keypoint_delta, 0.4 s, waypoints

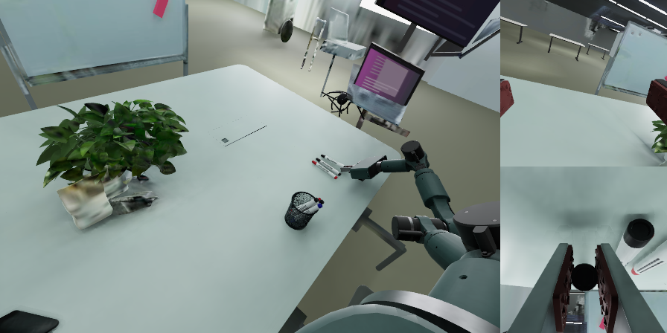R 531 635 728, -45 70 55, -77 0 -64, 12. L -573 306 13, -59 -3 80, 77 -32 56, 86. Base. Head -37 49. Camera 662, 12 69 72, 98 -18 0

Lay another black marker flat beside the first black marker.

R501507499510500509488500489 L500500500500499500500499500 B500500500 E501499
